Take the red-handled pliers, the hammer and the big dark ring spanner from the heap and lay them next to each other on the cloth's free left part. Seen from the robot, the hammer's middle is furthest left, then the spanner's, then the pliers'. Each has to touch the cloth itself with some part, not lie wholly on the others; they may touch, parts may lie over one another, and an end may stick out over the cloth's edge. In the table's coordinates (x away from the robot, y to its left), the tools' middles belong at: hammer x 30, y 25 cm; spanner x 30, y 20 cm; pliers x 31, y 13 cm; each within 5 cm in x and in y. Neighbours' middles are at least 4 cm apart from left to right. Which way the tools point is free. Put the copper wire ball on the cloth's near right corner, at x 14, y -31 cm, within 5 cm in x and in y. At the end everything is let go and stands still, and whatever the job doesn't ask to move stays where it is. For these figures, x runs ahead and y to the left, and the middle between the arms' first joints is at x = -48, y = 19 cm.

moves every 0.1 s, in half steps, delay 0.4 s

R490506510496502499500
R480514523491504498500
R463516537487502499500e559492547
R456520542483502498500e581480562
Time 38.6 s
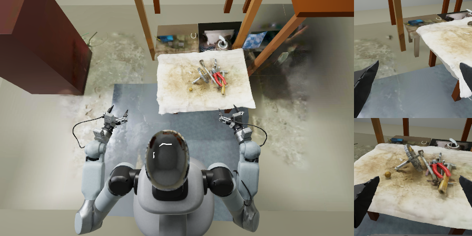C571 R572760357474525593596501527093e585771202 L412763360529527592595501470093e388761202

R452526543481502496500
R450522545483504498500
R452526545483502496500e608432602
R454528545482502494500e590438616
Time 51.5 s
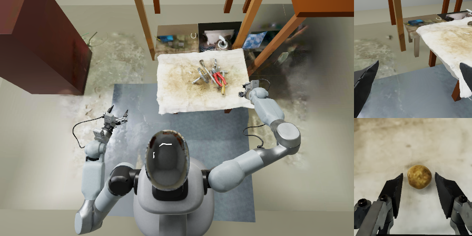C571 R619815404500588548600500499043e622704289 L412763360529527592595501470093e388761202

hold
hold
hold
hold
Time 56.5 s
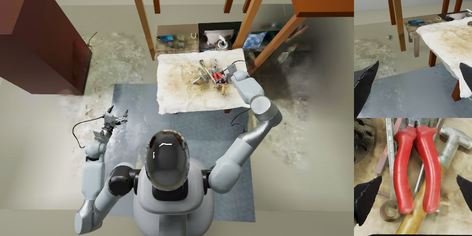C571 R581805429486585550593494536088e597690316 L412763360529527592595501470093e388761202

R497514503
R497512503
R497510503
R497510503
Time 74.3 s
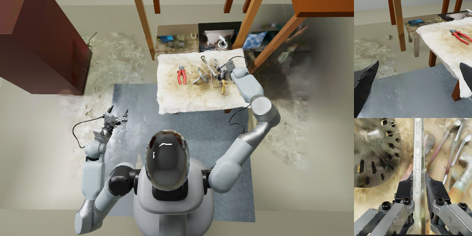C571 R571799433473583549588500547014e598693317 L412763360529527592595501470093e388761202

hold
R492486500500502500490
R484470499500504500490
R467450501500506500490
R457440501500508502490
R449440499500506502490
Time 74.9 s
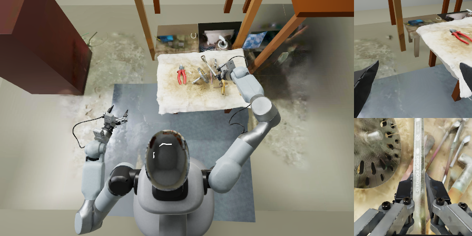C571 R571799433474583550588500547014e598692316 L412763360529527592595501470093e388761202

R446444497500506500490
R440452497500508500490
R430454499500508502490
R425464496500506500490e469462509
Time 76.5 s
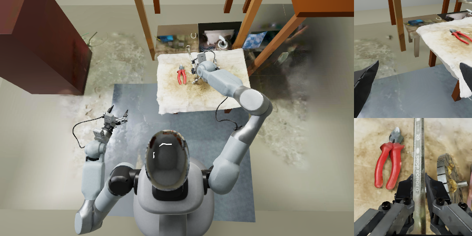C571 R527777432488582556598500521014e582677322 L412763360529527592595501470093e388761202

R438544499502508500490e478558529
R442552498500508502490
R440552497498506502490
R449554499500506500490
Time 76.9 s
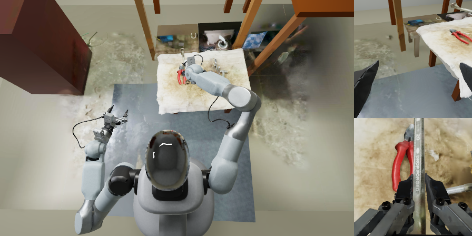C571 R514784432492582556599499515014e572680327 L412763360529527592595501470093e388761202

R451556500500506500490e476578522
R453558498500508500490e482588520
R456556495498508502490
R467536499
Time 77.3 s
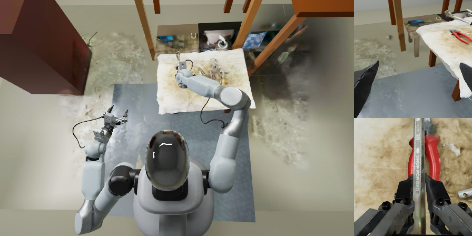C571 R504794431495582557600500509014e566690332 L412763360529527592595501470093e388761202

R480528500500502500490
R486526503500504500490e495546503
R487530499e498552502
R487530495
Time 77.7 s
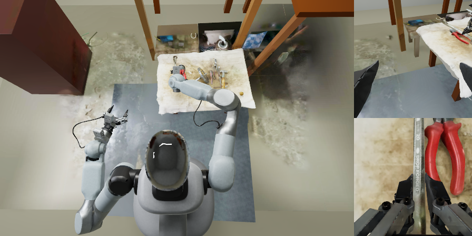C571 R496804431498582557600500505014e561703336 L412763360529527592595501470093e388761202

R496522499
R494518501
R492516500
R496518499e504530499
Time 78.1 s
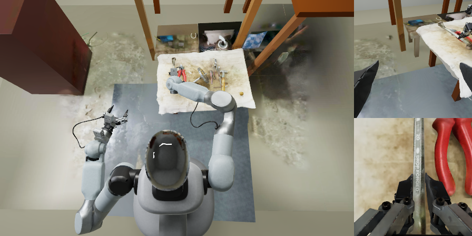C571 R493809431499582557600500503014e559710337 L412763360529527592595501470093e388761202

R498514500e506532499
R497514497
R500510500
R500508500500500500519
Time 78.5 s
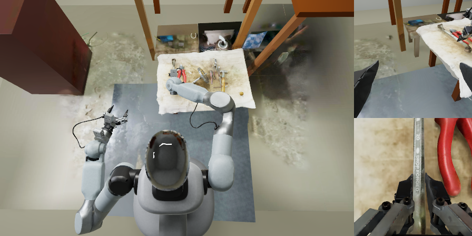C571 R493812431499582557600500503014e558713337 L412763360529527592595501470093e388761202

R498504500500500500519
R498504498500500500516
R497504497500500500507
R497506497
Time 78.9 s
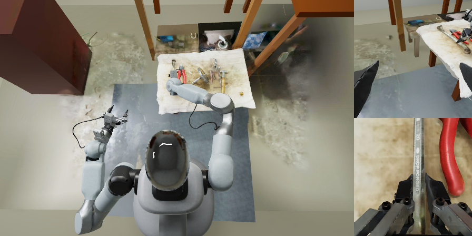C571 R493814431499582557600500502015e559716336 L412763360529527592595501470093e388761202

R497506495
R497506495
R497502497
hold
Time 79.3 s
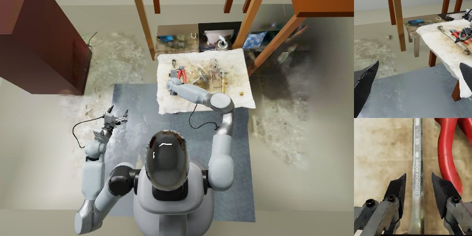C571 R493814432499582558600500502031e559716336 L412763360529527592595501470093e388761202

hold
hold
hold
R500484498
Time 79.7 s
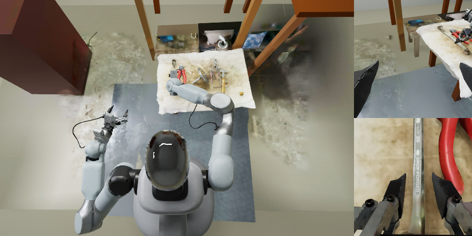C571 R493814431499582557600500502032e559716336 L412763360529527592595501470093e388761202

R501466496
R512444497
R524434499e543482491
R537434500502502500500e550488487
R543440499504504501500
R549444500504504501507
R549444500502502502507
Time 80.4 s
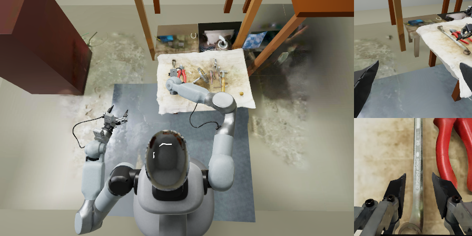C571 R494807430499582557600499502032e562713336 L412763360529527592595501470093e388761202

R553446499502502502509
R557450500504504499505
R561456499504504499506e552494476
R561458497e554498474
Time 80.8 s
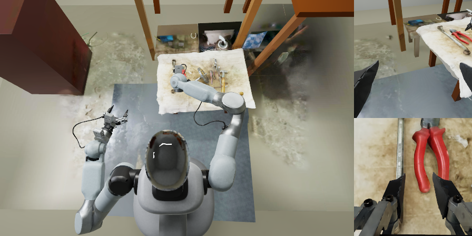C571 R502796430500581559600500501035e572710333 L412763360529527592595501470093e388761202

R565464496502504502505
R567468498
R569472497504504499500
R571474499
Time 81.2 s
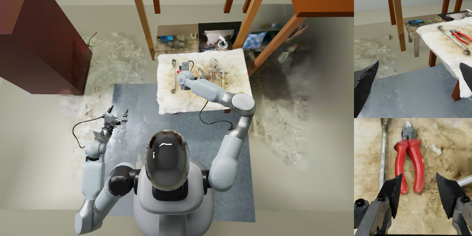C571 R513787429501580560600499499042e581706329 L412763360529527592595501470093e388761202

R571482495502504502500
R575486496
R576494494502504500500
R577496496504504499500e545510464
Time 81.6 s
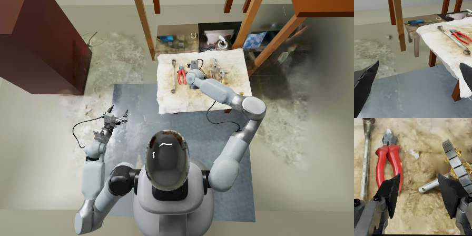C571 R526781429503579562600499497046e591704324 L412763360529527592595501470093e388761202

R574500494e543512462
R574502492502504502500
R574502494
R574504494502504500500
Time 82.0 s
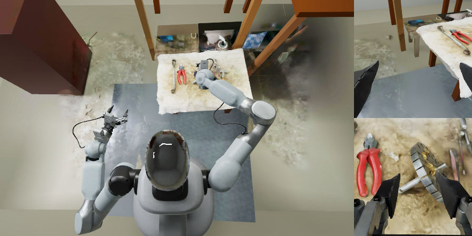C571 R540778428504577563600499495046e600703317 L412763360529527592595501470093e388761202

R576510494
R574512492502504500500
R576518494
R574524492502504500500
